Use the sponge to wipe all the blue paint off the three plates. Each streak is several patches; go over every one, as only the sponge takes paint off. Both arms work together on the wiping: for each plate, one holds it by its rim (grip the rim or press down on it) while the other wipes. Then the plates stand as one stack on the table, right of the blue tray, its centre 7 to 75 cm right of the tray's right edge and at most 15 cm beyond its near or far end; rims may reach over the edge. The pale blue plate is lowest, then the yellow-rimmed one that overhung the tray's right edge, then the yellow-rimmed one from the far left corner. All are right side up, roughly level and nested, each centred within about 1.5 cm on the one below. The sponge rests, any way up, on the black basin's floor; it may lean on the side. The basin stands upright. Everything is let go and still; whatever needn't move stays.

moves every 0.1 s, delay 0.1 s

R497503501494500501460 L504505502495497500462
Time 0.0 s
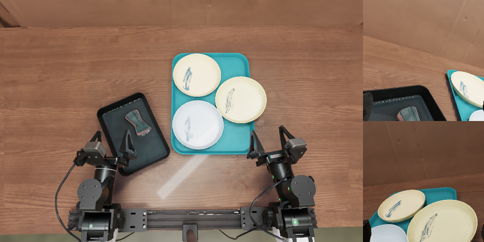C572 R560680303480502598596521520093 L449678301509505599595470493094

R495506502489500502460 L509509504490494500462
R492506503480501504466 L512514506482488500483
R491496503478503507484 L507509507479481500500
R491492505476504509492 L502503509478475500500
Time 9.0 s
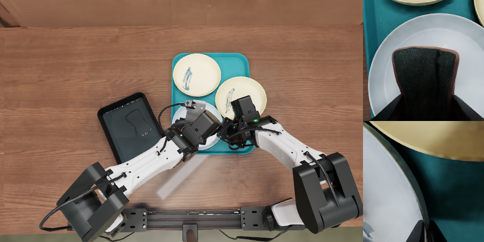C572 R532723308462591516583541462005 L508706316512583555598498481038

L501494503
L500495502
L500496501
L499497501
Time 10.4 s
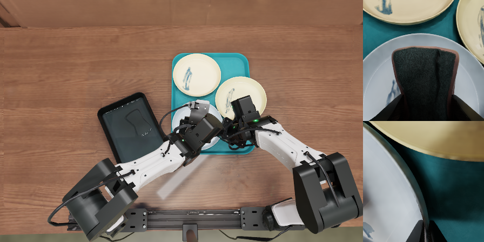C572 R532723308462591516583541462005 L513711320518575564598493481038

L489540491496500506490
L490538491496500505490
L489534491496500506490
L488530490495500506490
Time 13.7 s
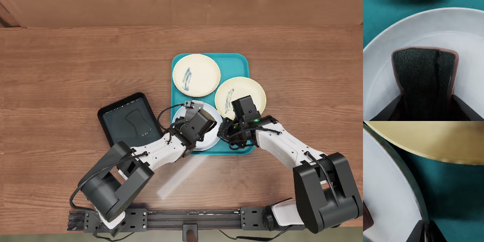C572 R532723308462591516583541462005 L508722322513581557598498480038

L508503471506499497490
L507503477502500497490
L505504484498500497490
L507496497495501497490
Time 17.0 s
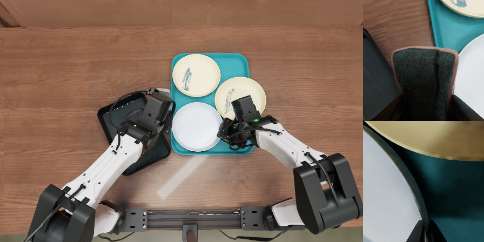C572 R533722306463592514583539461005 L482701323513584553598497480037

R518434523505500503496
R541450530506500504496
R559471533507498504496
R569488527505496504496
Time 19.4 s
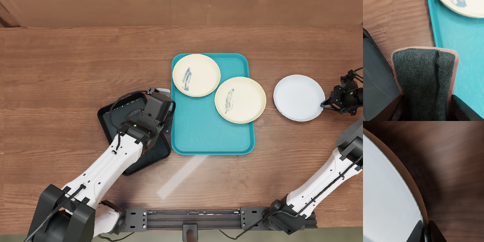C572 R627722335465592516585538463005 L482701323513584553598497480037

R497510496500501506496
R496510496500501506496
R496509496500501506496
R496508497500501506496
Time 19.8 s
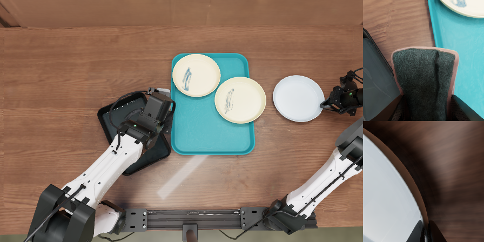C572 R626723334464592516584539463005 L482701323513584553598497480037

R498505498500501505496
R499502499
hold
hold
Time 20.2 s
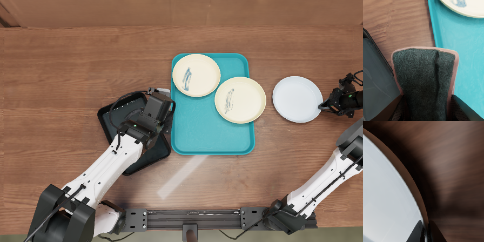C572 R626724334461590517582543462005 L482701323513584553598497480037

hold
hold
R501499501500499499522
R501498501500499499522
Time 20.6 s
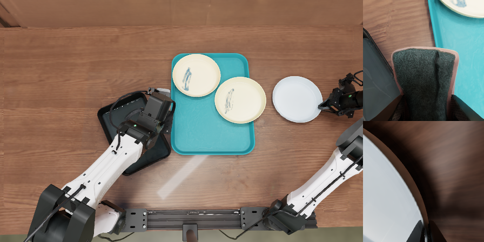C572 R626725334460590517582543462008 L482701323513584553598497480037

R501497501500500499515
R502495502
R508480502503500497500
R513465501506500496500
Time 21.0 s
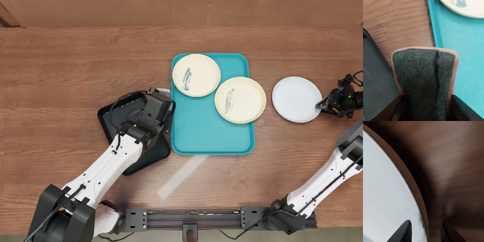C572 R625725333459590516582544462026 L482701323513584553598497480037

R518448502509500493500
R522435503512501491500
R496435501512502490512
R469441499510503489512
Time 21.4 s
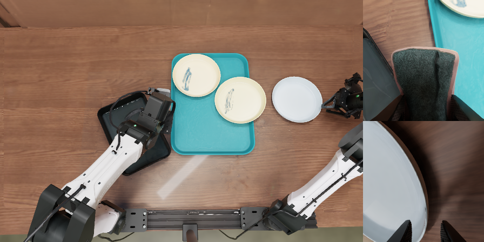C572 R628717332460590518582544462029 L482701323513584553598497480037

R440455492505504492505
R424471490500505495500
R421481486497508496500
R425485483496510495500
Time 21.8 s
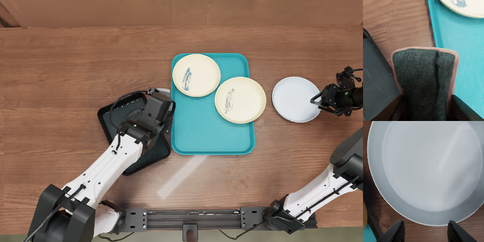C572 R609706330466591523585540465037 L482701323513584553598497480037

R429484483496512494500
R432484484496512494500
R446491488497512495500
R460500492498512495500
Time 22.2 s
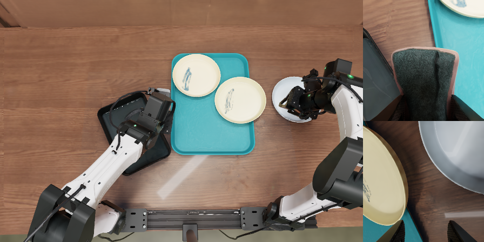C572 R582703326468593520584537461037 L482701323513584553598497480037

R477512497499511495500
R486521499499509495500
R496513499500507496500
R501505497499506496500
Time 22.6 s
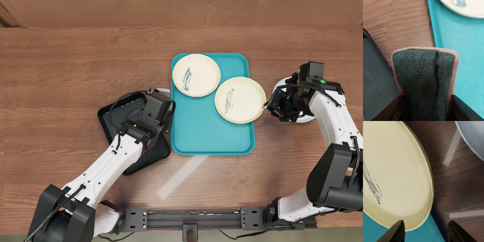C572 R571708326471593520582535455037 L482701323513584553598497480037

R504501498500504496500
R504500499501503496500
R504500499501502496500
R503500498501502496500
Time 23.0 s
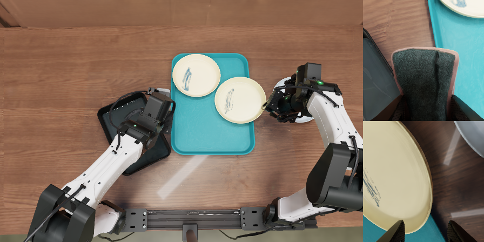C572 R571709326471594520581535453037 L482701323513584553598497480037

R502498499501502497500
R502496500
R502494501
R501495501
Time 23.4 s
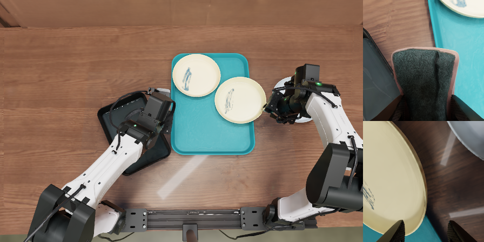C572 R572709325474595520581532452037 L482701323513584553598497480037

R500497501
hold
hold
hold
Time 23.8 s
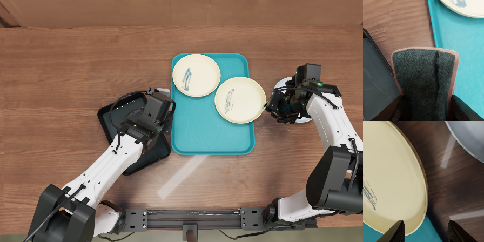C572 R572708326475594521581532452037 L482701323513584553598497480037

R498509503 L512499503500500499490
R496519507 L524498507501501498490
R495524506498499500493 L545495512501502497490
R494529502496500500493 L561494515501503496490
R495532500495500500500 L570493517501502496490
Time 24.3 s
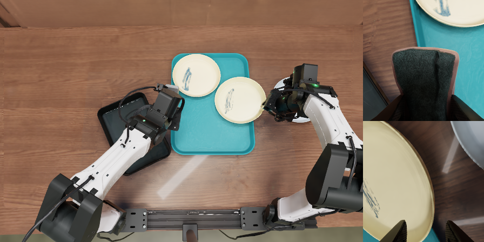C572 R571711329475594525582534454033 L492700326517583553597495477037

R495531499495500500500 L570494517501500496490
R497524498495500501500 L569494517501500496490
R499517496495501501500 L568494516501500496490
R500512497496501501500 L568495516501500496490
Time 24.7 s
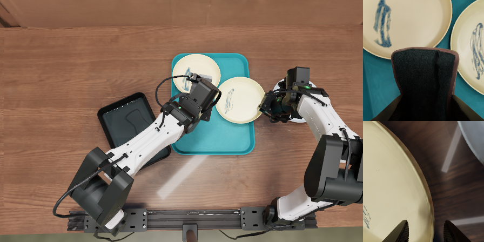C572 R570717329475594524582533454031 L517698334524581553595490471037

R500510498497500500500 L569495516501500496490
R500510498497500500500 L559501512500500497490
R500510497496500500500 L549506509500500498490
R500509497497500500500 L531518504
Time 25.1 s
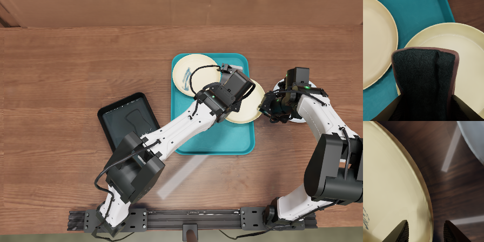C572 R570718329475594523582533453031 L542696341531579553594485468037

R500506499 L519528500
R500502500 L509523497
L504514496
L502506495
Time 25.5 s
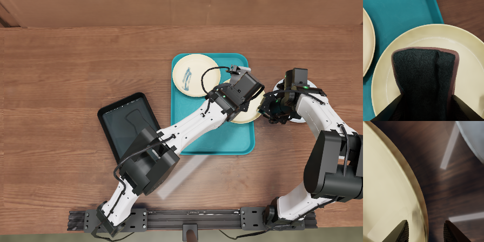C572 R570720329475595521582532452031 L546702342531579553594485468037

L502504495
L502504495
L501504495
L500504496
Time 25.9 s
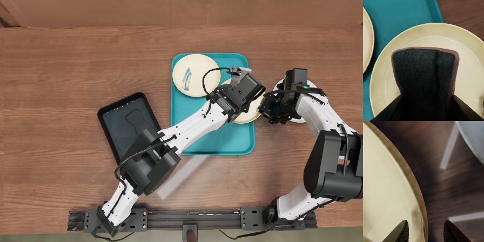C572 R570720329475595521582532452031 L546702341530579553594485469037

L498505498
L498505498
L498505498
L498505498
